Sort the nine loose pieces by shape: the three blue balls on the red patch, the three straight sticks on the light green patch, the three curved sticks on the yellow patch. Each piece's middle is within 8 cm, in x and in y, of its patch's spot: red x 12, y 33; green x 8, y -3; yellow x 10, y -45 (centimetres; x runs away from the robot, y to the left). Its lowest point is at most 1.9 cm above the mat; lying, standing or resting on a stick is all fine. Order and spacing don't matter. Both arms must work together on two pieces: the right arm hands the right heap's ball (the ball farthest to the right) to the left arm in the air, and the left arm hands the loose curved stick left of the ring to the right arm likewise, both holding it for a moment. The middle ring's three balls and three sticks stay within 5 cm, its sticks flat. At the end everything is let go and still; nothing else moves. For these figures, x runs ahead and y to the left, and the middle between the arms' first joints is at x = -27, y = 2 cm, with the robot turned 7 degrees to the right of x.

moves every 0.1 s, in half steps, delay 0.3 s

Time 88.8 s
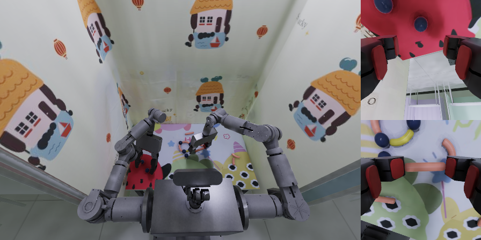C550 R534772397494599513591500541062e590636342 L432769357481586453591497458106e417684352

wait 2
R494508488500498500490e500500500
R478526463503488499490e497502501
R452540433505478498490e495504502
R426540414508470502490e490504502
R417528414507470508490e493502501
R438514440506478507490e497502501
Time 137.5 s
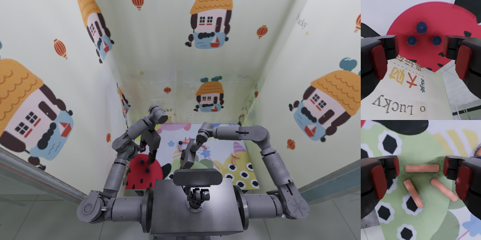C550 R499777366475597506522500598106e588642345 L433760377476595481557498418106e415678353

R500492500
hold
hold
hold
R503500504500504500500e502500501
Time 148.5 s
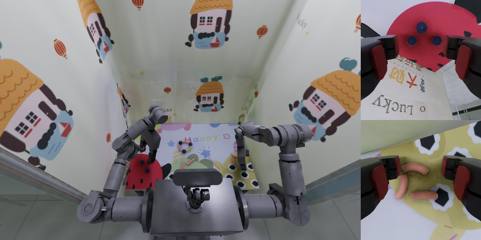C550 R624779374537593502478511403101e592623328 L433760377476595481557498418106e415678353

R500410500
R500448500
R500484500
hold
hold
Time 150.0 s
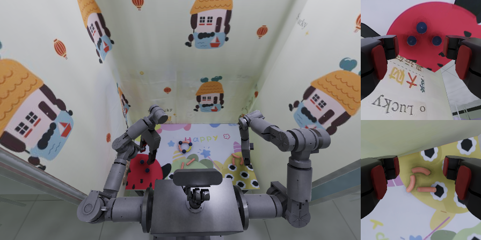C550 R624758375537593503479511403106e596614318 L433760377476595481557498418106e415678353

hold
hold
hold
hold
hold
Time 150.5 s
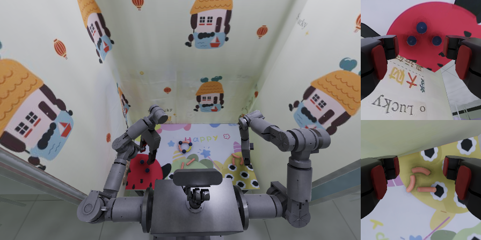C550 R624758375537593503479511403106e596614318 L433760377476595481557498418106e415678353

done
